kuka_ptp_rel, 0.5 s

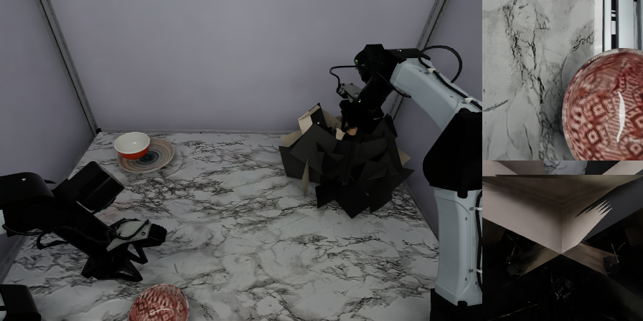R joints 10 126 131 -73 -2 -4, 497 -313 203, 38 9 -92, 24 -97 0, 22. L joints -45 58 40 -51 26 36, 102 195 122, -6 -54 -84, -99 -5 10, 38. Camera -184 -2 647, 76 -1 -65, 0 -100 1

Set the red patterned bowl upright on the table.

R: PTP_REL {A1 0.07, A2 -0.17, A3 -0.34, A4 0.39, A5 -0.15, A6 -0.28}
R: GRIP(56.9)
L: PTP_REL {A1 -1.82, A2 1.11, A3 -2.24, A4 4.08, A5 -0.74, A6 -1.93}
L: GRIP(38.2)
